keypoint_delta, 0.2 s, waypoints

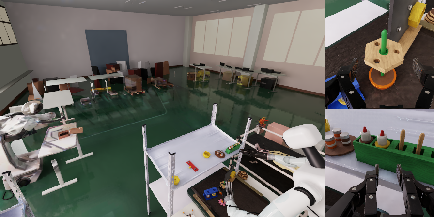R 813 1082 1304, -81 18 56, 56 -4 83, 27. L 580 1278 1028, 22 43 88, 97 0 -24, 81. Camera 1421, 0 42 91, 100 0 0

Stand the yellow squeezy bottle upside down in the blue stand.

R487479514490489484490485495 L500500500504500499495500501
